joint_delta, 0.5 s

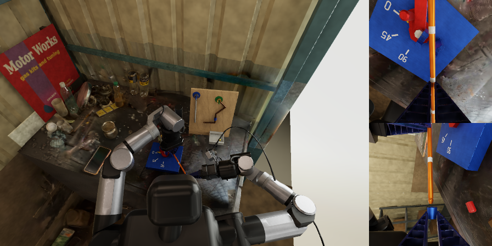R joints -19 -84 18 -121 -150 49 -92, 290 -89 117, 11 94 -31, 15 -32 -93, 15. L joints -120 27 -82 -50 114 97 12, 423 -17 122, 0 0 -100, 43 -90 0, 7. Camera -115 -40 1040, 63 -4 -78, -6 -100 0

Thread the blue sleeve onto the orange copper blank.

R483502509502505494518485 L500500500500500500500493
